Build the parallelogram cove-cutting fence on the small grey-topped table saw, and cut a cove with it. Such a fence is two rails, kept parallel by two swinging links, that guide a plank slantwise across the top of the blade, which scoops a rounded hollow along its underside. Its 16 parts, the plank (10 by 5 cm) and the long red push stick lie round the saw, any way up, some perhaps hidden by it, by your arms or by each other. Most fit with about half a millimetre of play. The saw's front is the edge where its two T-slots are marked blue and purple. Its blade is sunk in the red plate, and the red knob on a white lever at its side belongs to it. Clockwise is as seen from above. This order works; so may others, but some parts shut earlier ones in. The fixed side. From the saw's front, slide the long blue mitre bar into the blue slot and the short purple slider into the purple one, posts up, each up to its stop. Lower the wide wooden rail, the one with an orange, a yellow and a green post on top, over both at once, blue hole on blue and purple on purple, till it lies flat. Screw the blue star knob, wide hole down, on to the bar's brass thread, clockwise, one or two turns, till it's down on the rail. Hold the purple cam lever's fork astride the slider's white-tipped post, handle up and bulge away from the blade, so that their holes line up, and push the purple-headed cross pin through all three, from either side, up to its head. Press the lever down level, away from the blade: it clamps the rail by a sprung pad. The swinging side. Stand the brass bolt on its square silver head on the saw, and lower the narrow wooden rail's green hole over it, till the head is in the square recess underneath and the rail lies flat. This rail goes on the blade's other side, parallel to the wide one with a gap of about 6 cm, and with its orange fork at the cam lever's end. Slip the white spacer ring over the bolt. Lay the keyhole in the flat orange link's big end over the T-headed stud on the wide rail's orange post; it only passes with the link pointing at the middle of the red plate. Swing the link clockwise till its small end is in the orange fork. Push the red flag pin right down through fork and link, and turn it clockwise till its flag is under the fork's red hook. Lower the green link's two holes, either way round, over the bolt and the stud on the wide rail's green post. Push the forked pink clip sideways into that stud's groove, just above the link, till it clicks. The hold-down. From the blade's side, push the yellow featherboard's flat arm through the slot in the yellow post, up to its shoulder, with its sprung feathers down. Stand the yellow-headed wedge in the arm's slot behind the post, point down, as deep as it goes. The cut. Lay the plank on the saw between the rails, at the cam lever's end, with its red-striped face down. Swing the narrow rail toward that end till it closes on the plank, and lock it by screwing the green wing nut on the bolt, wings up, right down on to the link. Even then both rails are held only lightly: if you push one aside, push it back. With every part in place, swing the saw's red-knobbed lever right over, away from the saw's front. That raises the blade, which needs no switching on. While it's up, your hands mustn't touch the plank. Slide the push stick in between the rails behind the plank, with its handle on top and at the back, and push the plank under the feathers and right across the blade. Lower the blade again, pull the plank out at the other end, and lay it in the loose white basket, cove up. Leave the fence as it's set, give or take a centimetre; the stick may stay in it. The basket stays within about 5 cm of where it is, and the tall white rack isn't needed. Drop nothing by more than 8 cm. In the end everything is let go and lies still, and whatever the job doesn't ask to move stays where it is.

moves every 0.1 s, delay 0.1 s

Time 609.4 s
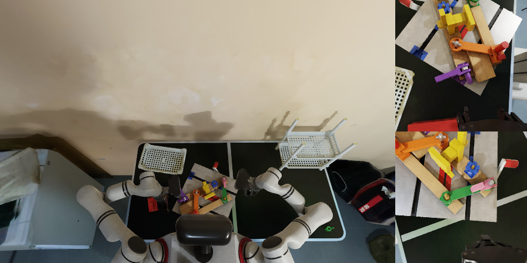C559 R563798333488599511529493596000e612727292 L461791313511599497513496401059e403711298

R470511492495491493500 L467508503502506493500e470506457
R481507496497494496500 L478506501500502495500
R488509498498495497500 L482505501501502496500
R494513498497496496500 L484504503502505495500
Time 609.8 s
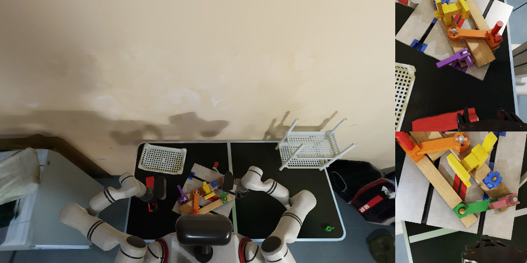C559 R553802330495600504519497598000e602729301 L450794314519598499503498400059e393713283

R493514497496495496500 L482505501501504495500
R494511499497496497500 L486504501501503496500
R496507499499498498500 L491503500
R498506500 L494501501501502497500
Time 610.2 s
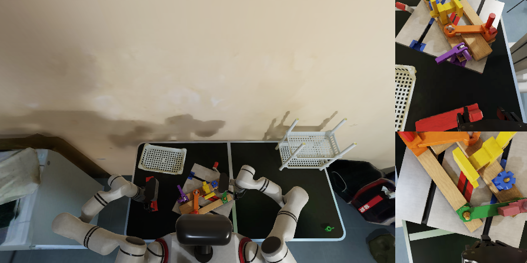C559 R551807329500600500513500599000e597730304 L444796315525597499496500400059e389713275

R499506500 L496501501502503496500
R499507500 L495501500502502496500
R500508500 L496501500502503496500
R500508500 L495501501501503497500
